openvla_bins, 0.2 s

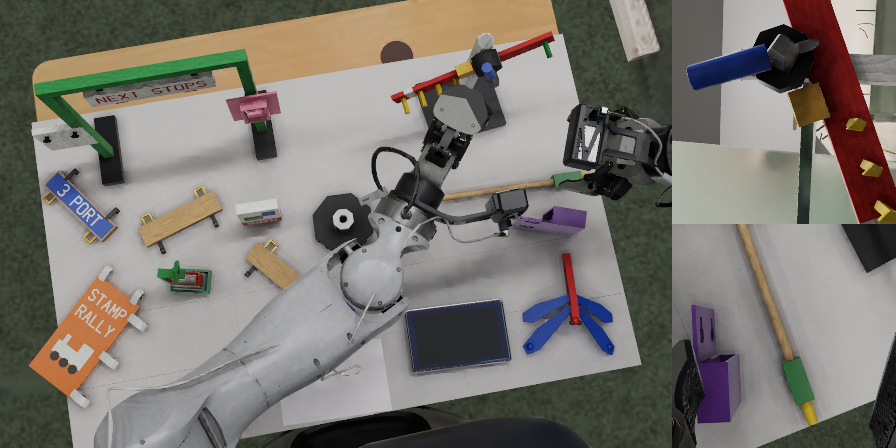R 295 -87 1050, -63 -3 78, 20 -97 13, 76. L 161 -146 1022, 49 -87 11, 6 16 99, 115. Camera 1186, 0 -17 -99

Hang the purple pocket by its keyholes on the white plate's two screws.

140 142 143 127 125 127 162 128 128 128 128 128 128 243
